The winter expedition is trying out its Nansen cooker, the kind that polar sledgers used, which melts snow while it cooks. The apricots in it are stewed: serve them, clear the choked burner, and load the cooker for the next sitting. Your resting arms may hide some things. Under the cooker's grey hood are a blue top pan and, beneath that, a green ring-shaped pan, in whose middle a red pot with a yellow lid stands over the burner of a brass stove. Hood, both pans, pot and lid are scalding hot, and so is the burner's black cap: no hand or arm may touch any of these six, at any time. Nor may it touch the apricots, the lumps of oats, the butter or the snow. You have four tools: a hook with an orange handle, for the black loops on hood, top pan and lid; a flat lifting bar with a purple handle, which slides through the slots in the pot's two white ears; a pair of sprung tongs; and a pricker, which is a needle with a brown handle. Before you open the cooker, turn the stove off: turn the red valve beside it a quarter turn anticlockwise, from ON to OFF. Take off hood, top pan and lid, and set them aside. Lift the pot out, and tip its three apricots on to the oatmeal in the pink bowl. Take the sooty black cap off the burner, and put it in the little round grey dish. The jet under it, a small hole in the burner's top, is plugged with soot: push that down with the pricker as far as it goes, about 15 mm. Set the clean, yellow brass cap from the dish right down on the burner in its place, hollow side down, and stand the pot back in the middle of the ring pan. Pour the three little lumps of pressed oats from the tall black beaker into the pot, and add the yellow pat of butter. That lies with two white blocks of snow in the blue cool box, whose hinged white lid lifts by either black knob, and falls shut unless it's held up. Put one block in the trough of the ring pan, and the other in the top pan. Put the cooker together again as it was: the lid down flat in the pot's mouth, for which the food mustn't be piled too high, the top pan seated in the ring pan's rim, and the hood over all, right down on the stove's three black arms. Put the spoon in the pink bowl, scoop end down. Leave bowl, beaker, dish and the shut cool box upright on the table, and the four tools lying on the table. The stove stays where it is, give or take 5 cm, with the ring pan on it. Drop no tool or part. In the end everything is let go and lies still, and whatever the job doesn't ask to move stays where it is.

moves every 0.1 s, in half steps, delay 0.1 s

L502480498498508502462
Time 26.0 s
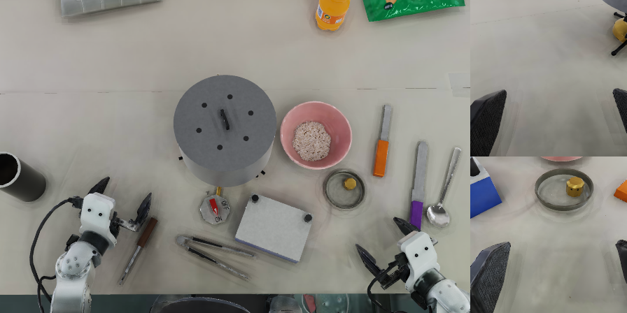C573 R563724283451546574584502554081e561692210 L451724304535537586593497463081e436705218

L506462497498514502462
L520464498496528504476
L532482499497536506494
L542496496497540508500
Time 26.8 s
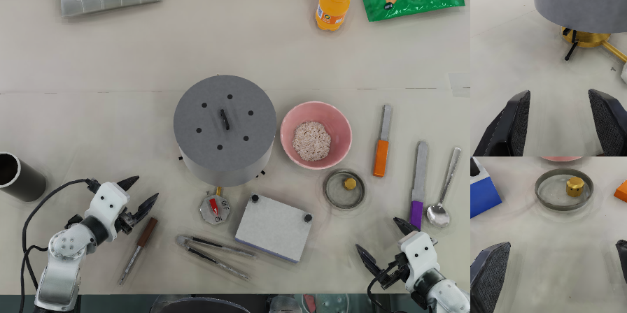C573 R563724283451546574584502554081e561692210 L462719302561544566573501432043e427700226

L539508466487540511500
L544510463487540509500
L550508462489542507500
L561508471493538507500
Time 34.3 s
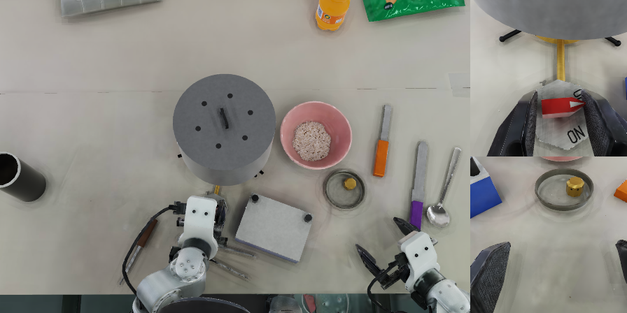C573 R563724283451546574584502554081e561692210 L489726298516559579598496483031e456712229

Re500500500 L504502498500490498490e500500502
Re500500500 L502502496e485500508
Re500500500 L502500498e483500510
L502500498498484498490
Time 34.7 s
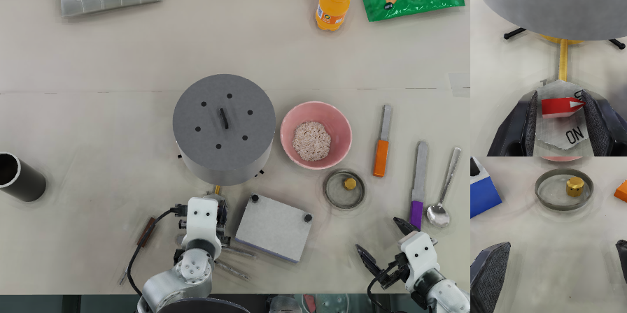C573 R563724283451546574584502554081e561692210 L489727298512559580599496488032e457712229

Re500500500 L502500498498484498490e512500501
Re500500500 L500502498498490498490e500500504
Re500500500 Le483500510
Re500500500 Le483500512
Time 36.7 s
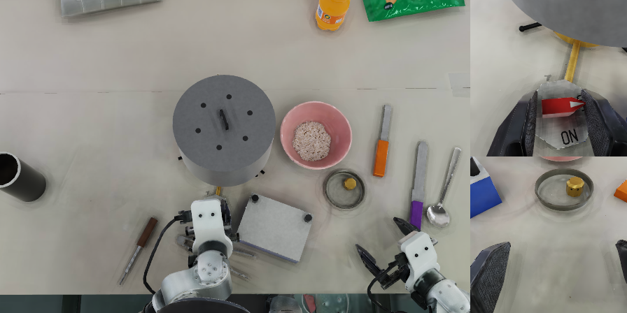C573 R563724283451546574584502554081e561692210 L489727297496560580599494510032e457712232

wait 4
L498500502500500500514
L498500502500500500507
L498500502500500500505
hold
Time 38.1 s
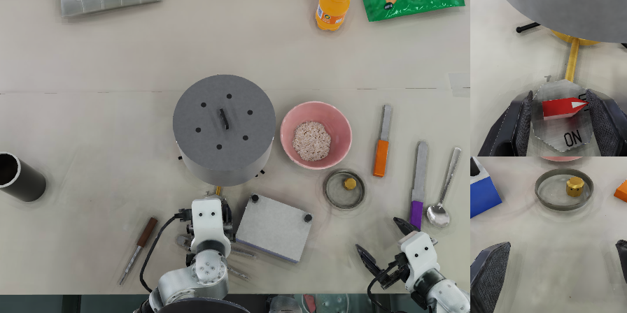C573 R563724283451546574584502554081e561692210 L489727298499560580600497503039e455712234

L506498503501528506500
L506498501500524504500
L504496500500514502500
L502496500
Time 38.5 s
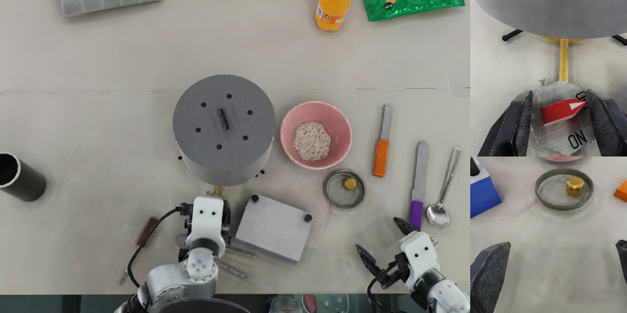C573 R563724283451546574584502554081e561692210 L490728298509560579599501487039e450711236

L502496502502500498462
L500496502502500498462
L500496502502500498471
L502496502502500498471
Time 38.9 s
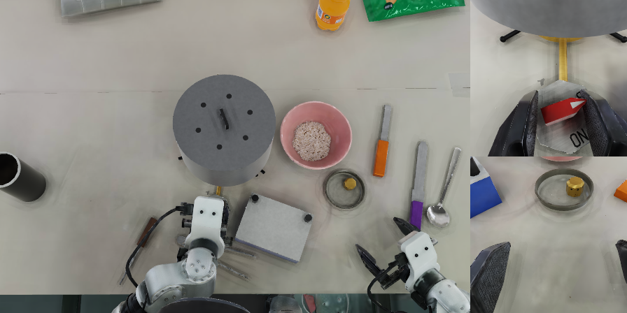C573 R563724283451546574584502554081e561692210 L490728298511560579599502486031e450711237

L500496502502500498471
L500496502500492498490
L500496500500486498490
L496498500500478500490
L494498503502476500490
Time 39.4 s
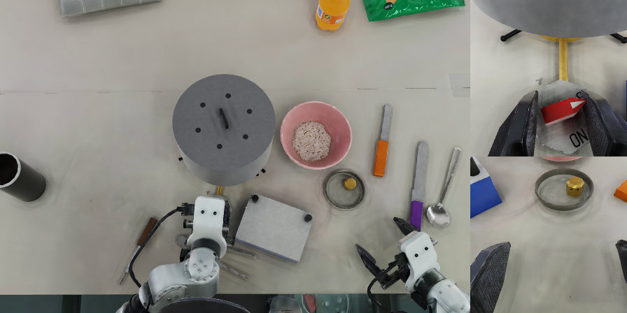C573 R563724283451546574584502554081e561692210 L491727298508561579599500490031e452712236

L494498503502476500490
L494498503502478502490
L494498503502486502490
L496498502502492502490
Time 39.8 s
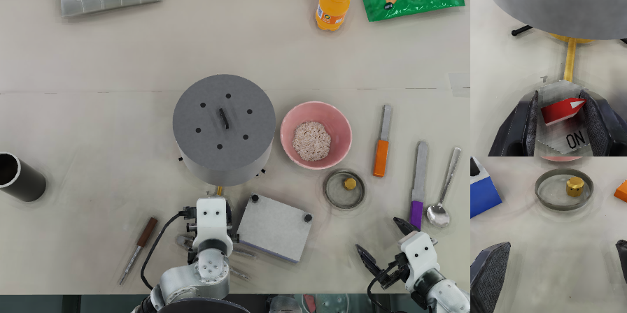C573 R563724283451546574584502554081e561692210 L490727298498561579600501502031e456712235

L496496502502496500514
L496496502502496500511
L496496502502498500508
hold
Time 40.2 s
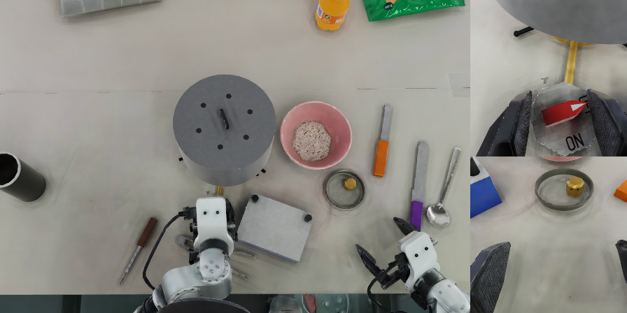C573 R563724283451546574584502554081e561692210 L490727298497560580600499504040e457712235

hold
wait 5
R501496512500510500460 L502478482500504502500
R505492526500520498460 L504456465500508502500
R506488536498526498470 L477454472506510495500
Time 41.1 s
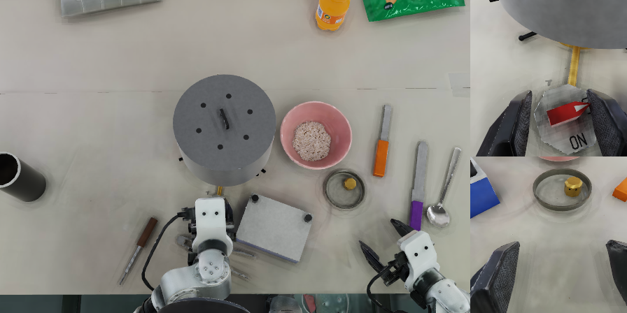C573 R563724284453546575586502552057e561693210 L489724297496559581600501504040e456712234

R506488538498528498489 L450466487511510491500
R506488536498526500500 L438476501515506488500e430490467
R506490536498526500500 L441480510515502486500e438486468
R508490537496526498500 L431484517513496491500
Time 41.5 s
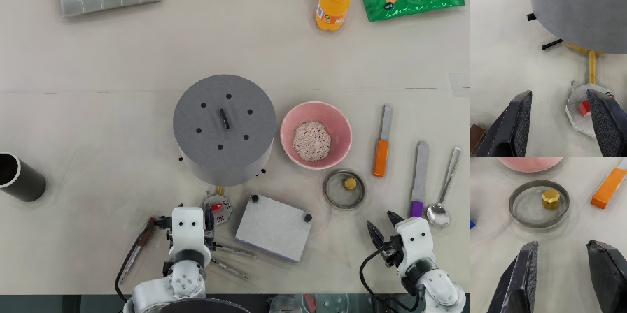C573 R564723290467548581593501537037e560694211 L481719295502554584600498499040e447711230

R506492536496526498500 L424488522513492495500
R506496536496526498500 L422492522512490497500
R504498536494526501500 L420494521512488501500
R504498536494526501500 L418496521510486503500
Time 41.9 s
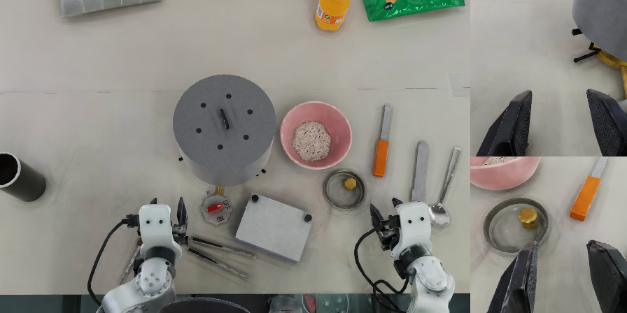C573 R566721297482550584598500521037e559696215 L469718297501548587600495502040e438707225

R504500536494526501500 L414498519509486505500e460472480
R504502536494526499500 L409500518509484507500e462470482
R502500536494524499500 L413502515509484505500
R502502534492524499500 L415502515508486503500
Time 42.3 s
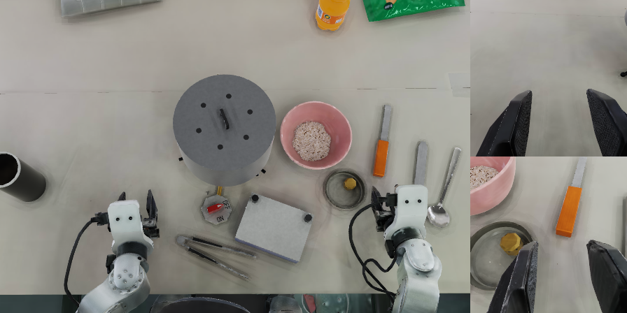C573 R568721303496553585600501504037e557698222 L454718300492544590600499509040e431703221

R499502532492522499500 L417500515509486505500
R499504528494520499500 L423498514507488505500
R500506522494516499500 L435498511504488504500
R499504512496508498500 L454498507504492504500
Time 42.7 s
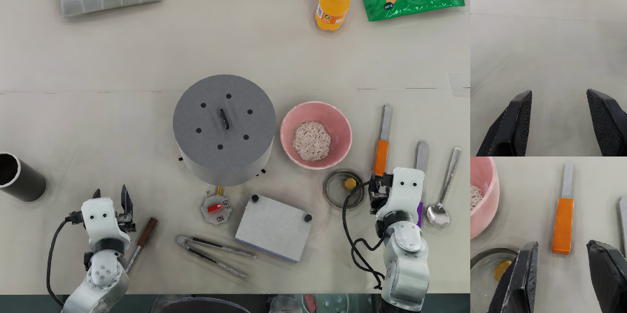C573 R568720309507555583600501491037e555700230 L443719303486540591599500515040e429700219

R499502510496506498500 L462500504502494502500
R497500512498506498500 L462500506502494502500
R498498514498508498500 L460500506500494500500
R499498512498506498500 L464500504500494500500
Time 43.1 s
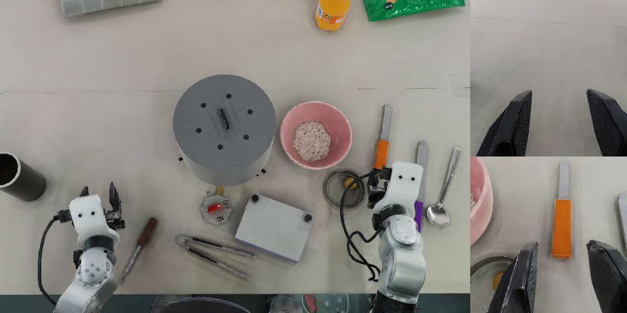C573 R568721311512557581599501485037e553701233 L438719304484538591599501517040e428699218

R499498512498504498500 L466500504500494500500
R499496512500504498500 L468500503500494502500
R497496512500506498500 L468500503500494502500
R497496510 L468500503502494500500
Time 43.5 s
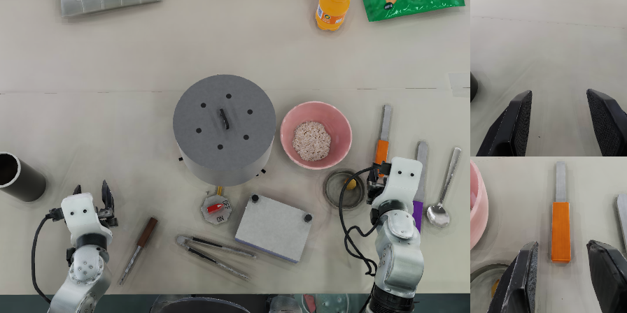C573 R569721312514558580598501482037e553701235 L435719304483538591598501518040e427698218

R499496508 L474498501
R499496506 L480498500
R497494506 L484498500
R497492508 L484500500
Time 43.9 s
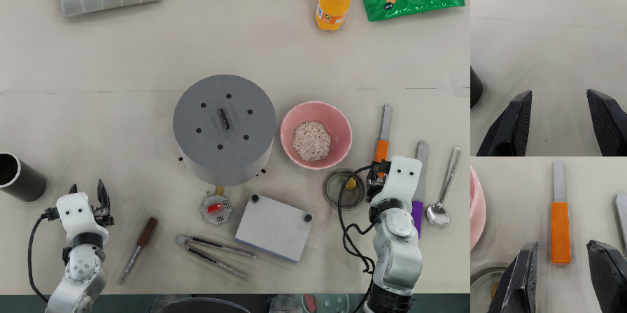C573 R569722312516559579598501480037e552701236 L433719305482538591598500519040e427698218

R495492509 L484498500
R494496505 L484498500
R496500502 L490498499
R496500502 L494500499
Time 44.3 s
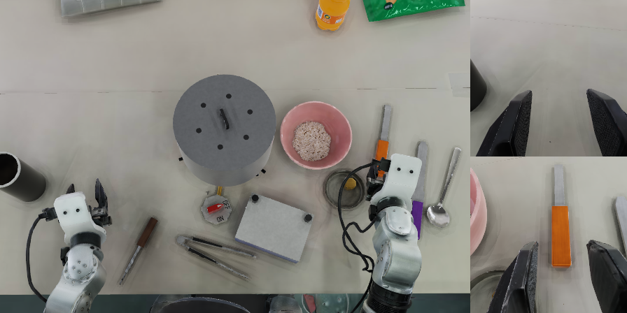C573 R569721313516558580598500480037e552701236 L432719305481538591598500520040e427698218

L496500498
hold
hold
hold
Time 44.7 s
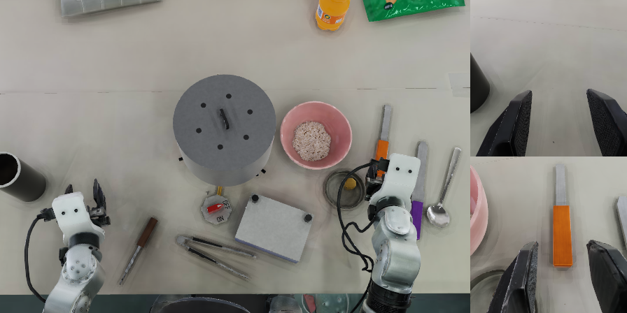C573 R568721313516558580598500480037e552701236 L431719305481538591598500521040e427698218

hold
R505512512500502500500
R508526519
R510530519
R508528515
R505524513500502500500
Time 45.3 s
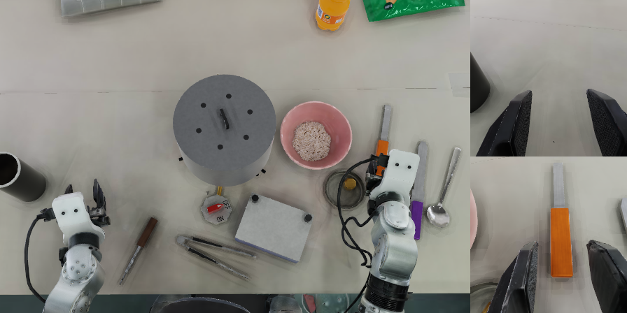C573 R570724316517558580598499479037e551701238 L431719305481538591598500521040e427698218

R505522512
R503518510
R503516508
R501516506
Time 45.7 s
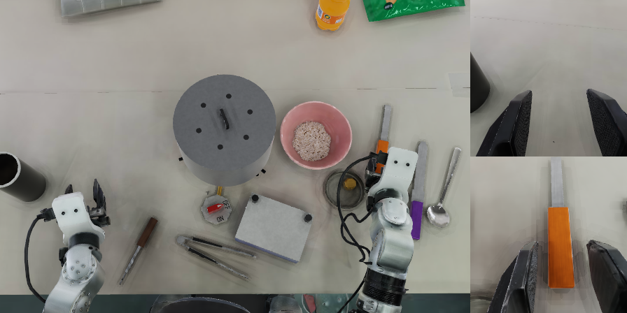C573 R571728318518558579598499478037e551701239 L431719305481538591598500521040e427698218

R501516506
R501514506
R500508504
hold
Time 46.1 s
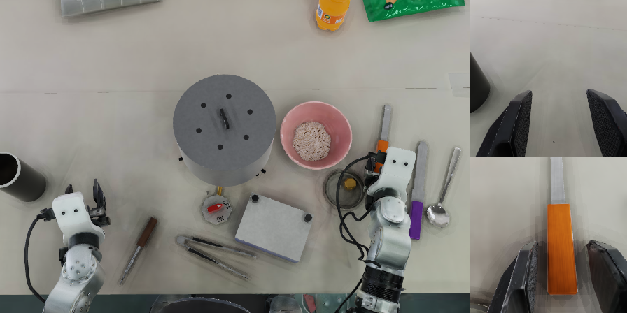C573 R571730319518558579598499478037e550701240 L431719305481538591598500521040e427698218

R498500502500500500463
R498500502500500500463
R500500500500500500479
R500500500500500500481
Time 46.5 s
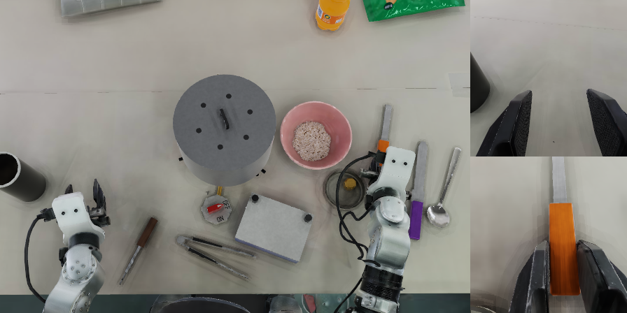C573 R571731319518558579598499478020e550700240 L431719305481538591598500521040e427698218

R500500500500500500481
R500500500500500500481
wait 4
R499470492500494500490
R497442486500490500490
R490428467502474502490
R485430451502464502490
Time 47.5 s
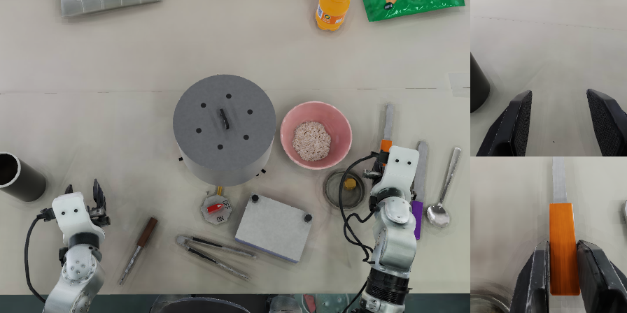C573 R571727318517559579598498481020e552700239 L431719305481538591598500521040e427698218

R475438438500456504490
R463442436501454510490
R457454434501458514490
R453462435500462514490
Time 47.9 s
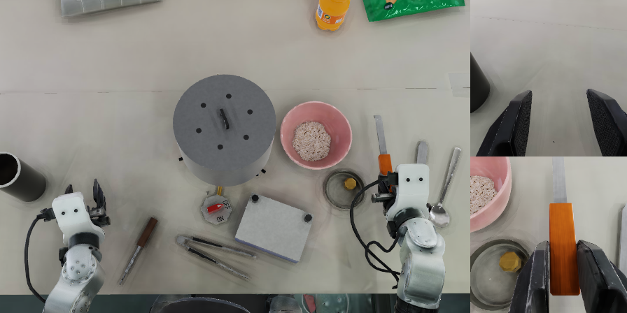C573 R567716306494560580600500508020e561695229 L431719305481538591598500521040e427698218

R462470450501472512490
R464474450499474512490
R462478442498474514490
R466478447497476512490
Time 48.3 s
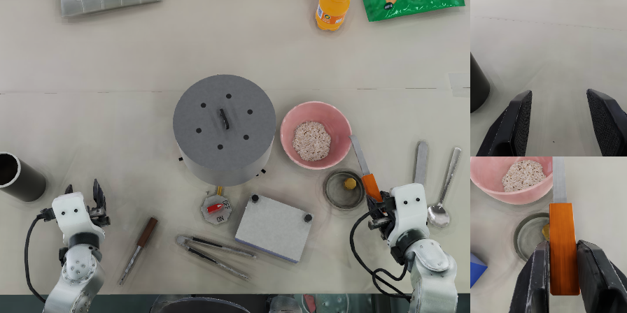C573 R559713296474560576596508527020e564692221 L431719305481538591598500521040e427698218

R460478448497474512490
R456478442495472513490
R460480448495476513490
R453480455493476511490
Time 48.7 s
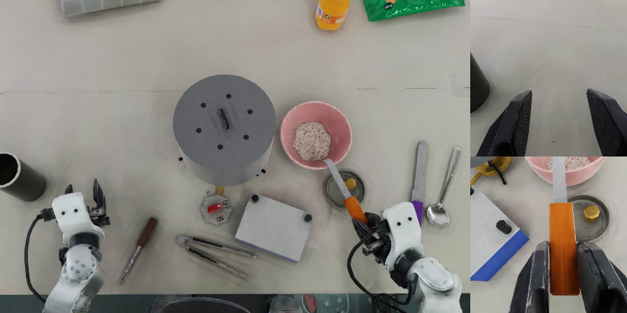C573 R551710286457560567589517542020e565689215 L431719305481538591598500521040e427698218

R445482456491474509490
R445486456489476507490
R440488462487478505490
R432488469484478504490
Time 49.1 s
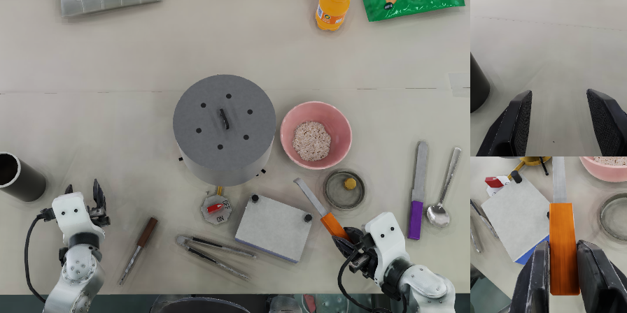C573 R541708279444561557580523555020e566687214 L431719305481538591598500521040e427698218

R426490470484476502490
R422500470482478500490
R421506474482480500490e496512557
R419508475482480500490e498502557
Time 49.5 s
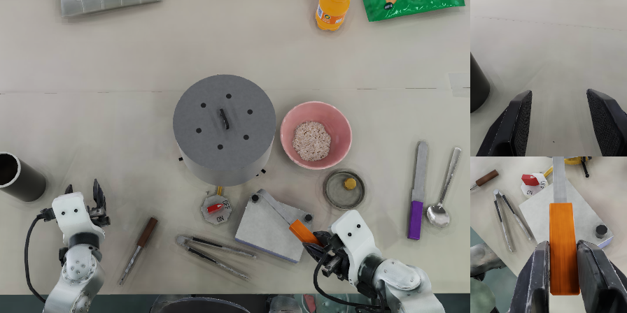C573 R528705277437563546572525565020e566689222 L431719305481538591598500521040e427698218

R445508476482486502490
R442508486490490503490
R435512497494492501490
R418508503498490502490e504480542
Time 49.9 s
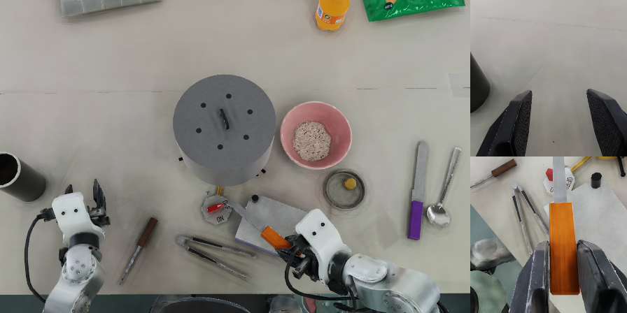C573 R517706275436567537567525570020e566689231 L431719305481538591598500521040e427698218

R439508498494494505490e509476525
R442514504498496502490
R433514511504496502490
R422514518508496499490
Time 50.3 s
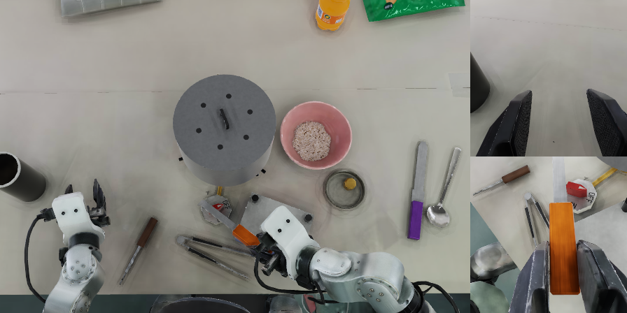C573 R505707277434567535563523574020e565687237 L431719305481538591598500521040e427698218

R453516513
R456520519504502496490
R446520526506502495490e460516539
R429518530510500497490e445520546
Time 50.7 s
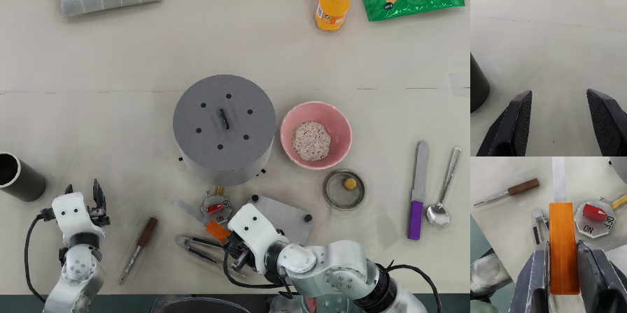C573 R496709278435567536562519576020e560690245 L431719305481538591598500521040e427698218

R456518523506504497490
R457520527506506497490
R450520540508510497490
R435520547510510497490
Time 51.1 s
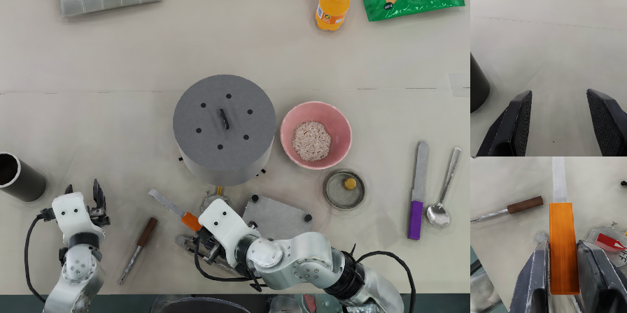C573 R483712283435565540561513578020e550693252 L431719305481538591598500521040e427698218

R462518536506508497490
R466518540506512497490
R459520551508514499490
R444520560510518501490
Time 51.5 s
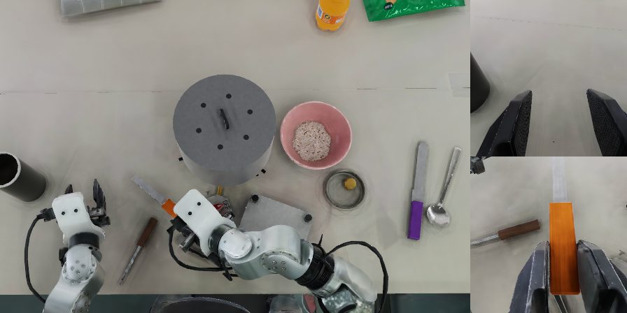C573 R475716290439564546565509575020e542695255 L431719305481538591598500521040e427698218

R465516546508514499490
R467516546508514499490
R459516553510516501490
R448518558510518503490
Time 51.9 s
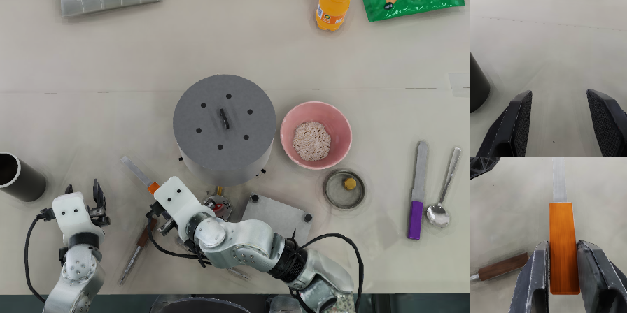C573 R467719298443562554571504570020e533695258 L431719305481538591598500521040e427698218

R465514546508514501490
R476520539506510501490
R479522530504508502490
R477522527504506502490
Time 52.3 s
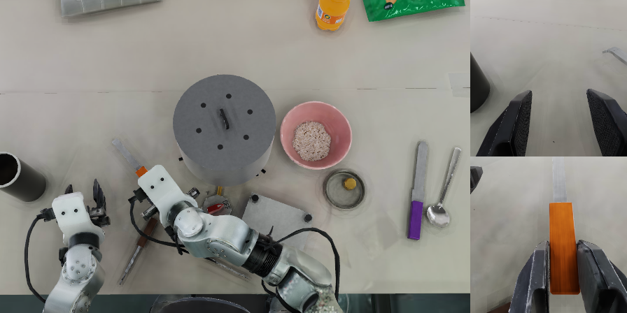C573 R461723305448560561576501565020e526695259 L431719305481538591598500521040e427698218

R478518522504506502490
R482514520
R483508514
R489506509
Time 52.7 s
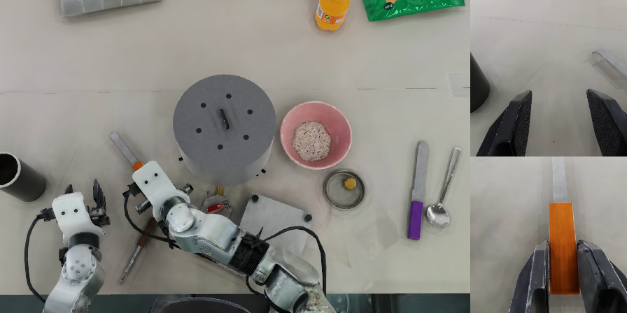C573 R459727309450559563578499562020e521694259 L431719305481538591598500521040e427698218

R490508503
R490508503
R488510501
R488508499
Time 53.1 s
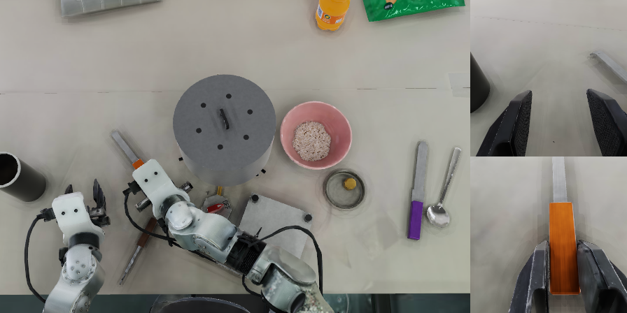C573 R458730310450559564578499562020e520694259 L431719305481538591598500521040e427698218

R490502499
R492498497
R492498497500500502517
R492498497500500502517
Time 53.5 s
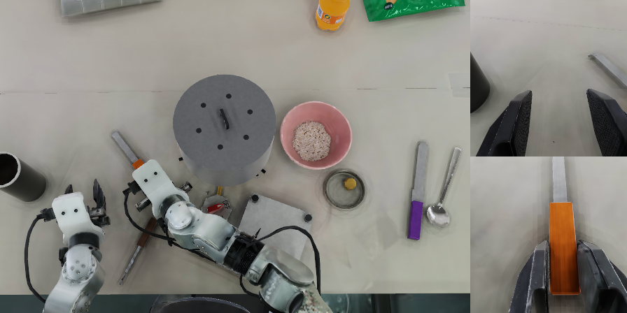C573 R458731310450559564578499562022e519694259 L431719305481538591598500521040e427698218

R494498497500500502513
R496500498
hold
hold
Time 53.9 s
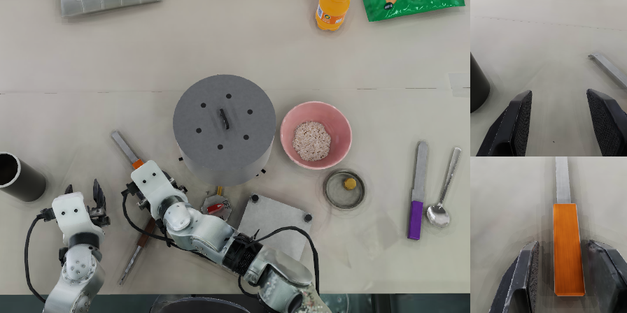C573 R457731310450558564578499562036e519694259 L431719305481538591598500521040e427698218

hold
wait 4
R507470491
R514442482
R510448481
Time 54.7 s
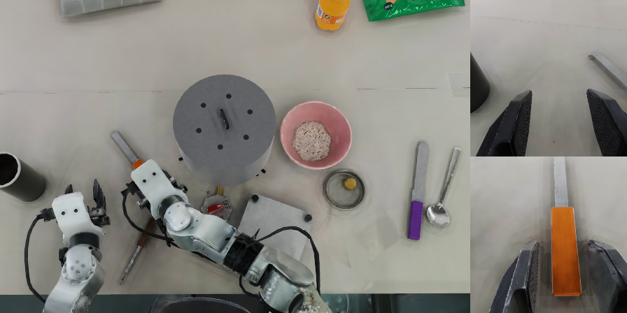C573 R458728310450558565579498562036e520694259 L431719305481538591598500521040e427698218

R527464469498496502500
R548474463500496504500
R560466455503496506500
R553464450505492508500
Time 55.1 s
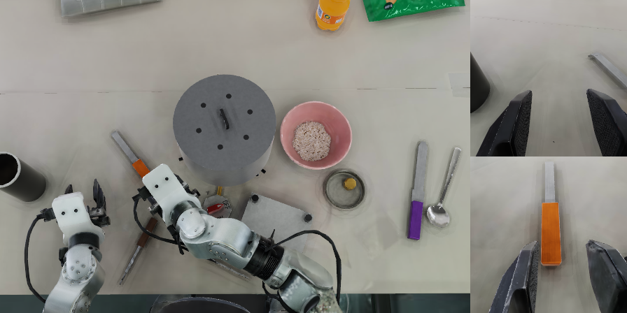C573 R465722305450557565579499562036e528696257 L431719305481538591598500521040e427698218

R557468452505492506500
R561472453505494506500
R537478466503494506500
R539480470503496506500
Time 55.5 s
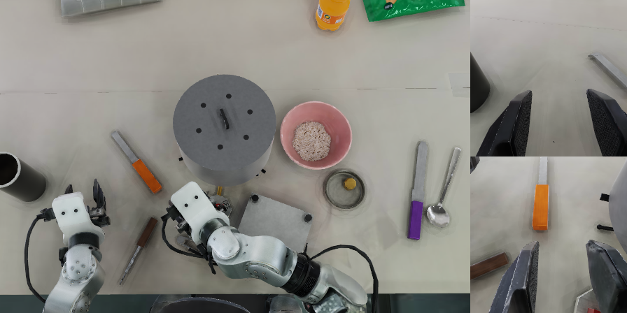C573 R476717298446554565577499564036e541698252 L431719305481538591598500521040e427698218

R555484472502496504500
R573484468504496504500
R542484475502496504500
R542482481503496506500e542490463
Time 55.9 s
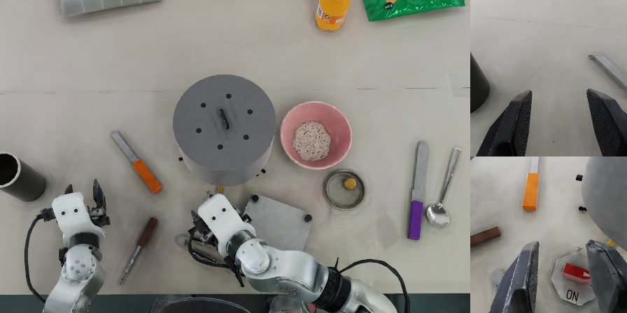C573 R486715293445552566576498565036e551697246 L431719305481538591598500521040e427698218

R556486482
R581488483502500502500
R550486493
R548486495506500503500
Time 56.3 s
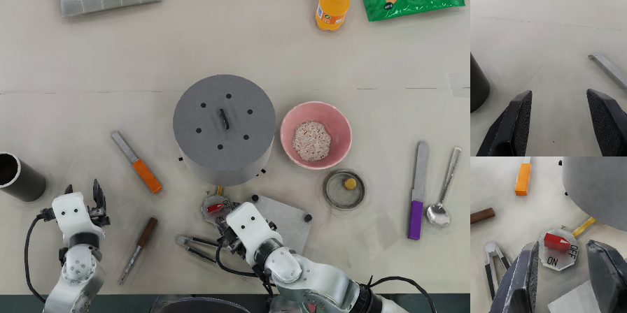C573 R496714290443551564575500566036e560693238 L431719305481538591598500521040e427698218

R560488496
R582490495
R550486501
R553484502506502503500
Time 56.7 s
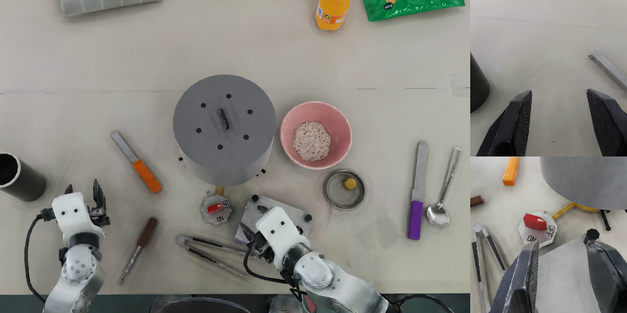C573 R507713288443550565575500566036e568686229 L431719305481538591598500521040e427698218

R567486503504504504500
R589490503504506502500
R557486508506504501500
R556482520508514501500
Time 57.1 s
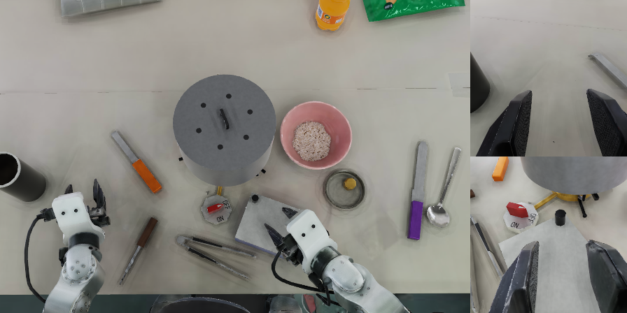C573 R518712288442548566576502565036e571679222 L431719305481538591598500521040e427698218

R567482527506524501500
R575486526504528500500
R577490528504528502500 L516502502498492500500
R583496527504530502500 L531504505498484500500
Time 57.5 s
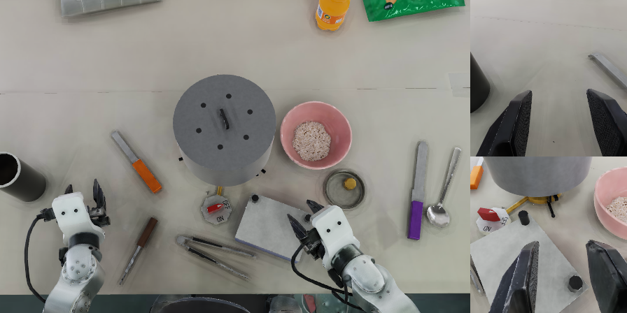C573 R528709291450544575583500555036e572676218 L431719305480538590598500522040e427699219

R585502525504530502500 L543506505500482500500
R585506519504532502500 L549508507500478502500
R588510515504532502500 L555508508498474502500
R588512511502532500500 L559508508498474502500
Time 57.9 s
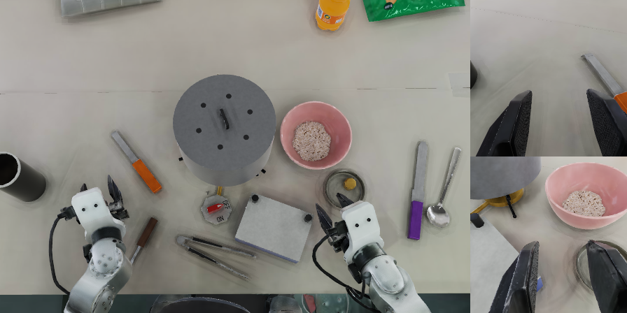C573 R541710295463542583592501540036e571676215 L438720306469538587594498535040e434704223

R589514505504532498494 L559512506496472504500
R590518498504532498494 L563514505496472504500
R584518497504530498500 L559510508496474504500
R586518493502532496500 L555508506498478504500
